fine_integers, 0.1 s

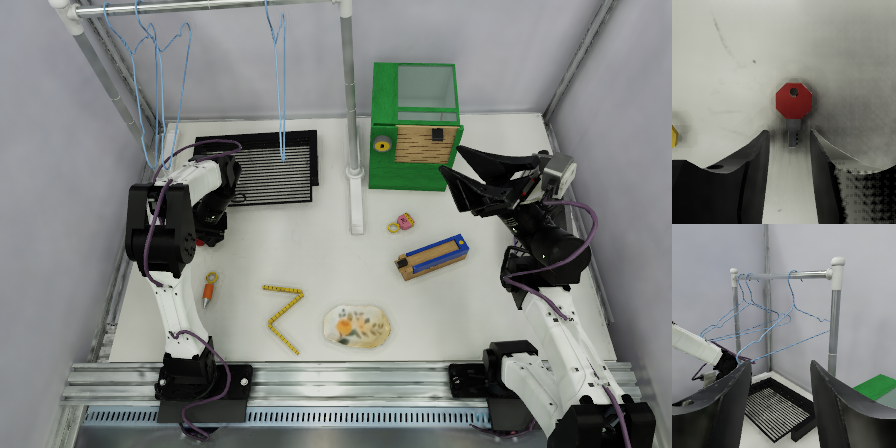R 252 -178 431, 53 64 56, 78 -63 -1, 45. L 347 349 20, -14 56 -81, 98 18 -5, 33. Camera -174 -13 980, 50 4 -87, 0 -100 -4
25220,-17795,43120,-10829,-5056,-20338,4547,34725,34930,1964,-16810,-19753,-4811,3314

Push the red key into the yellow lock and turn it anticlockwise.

25221,-17790,43102,-10828,-5056,-20354,4554,34962,35396,1788,-17064,-19892,-5141,3328
